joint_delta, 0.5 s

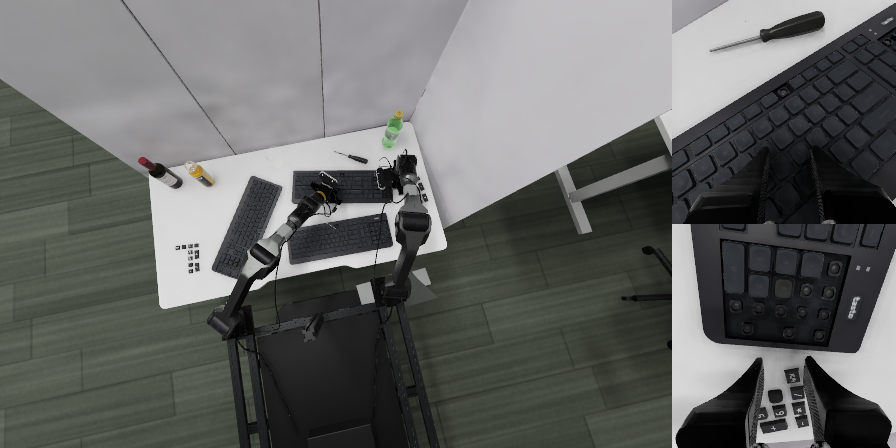R joints -15 126 -94 -4 62 -98, 417 -424 48, 0 -1 -100, 100 -8 0, 31. L joints -48 149 -124 3 24 -1, 456 -167 25, 46 -48 -75, -72 -70 0, 32. Camera 49 -102 1230, 20 -4 -98, -19 -98 0

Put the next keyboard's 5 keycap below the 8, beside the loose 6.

R562502491506525607501 L502509486495524509499
